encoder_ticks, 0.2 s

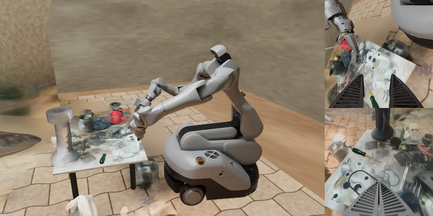R joints -31 -35 -15 -117 72 -76 -30, 590 -114 132, 60 32 -73, 42 -90 -4, 0. L joints -47 58 124 -69 -9 -58 -26, 543 144 193, 13 -73 -67, -52 52 -67, 65. Base. Camera 532 1506 863, -11 -93 -34, -99 11 0
1694,1655,1873,712,2870,1185,1707,0,1519,2708,3461,1261,1941,1393,1748,65,0,0,2048

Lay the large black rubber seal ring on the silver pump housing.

1717,1618,1813,712,2879,1218,1739,0,1519,2708,3461,1261,1941,1393,1748,66,0,0,2048
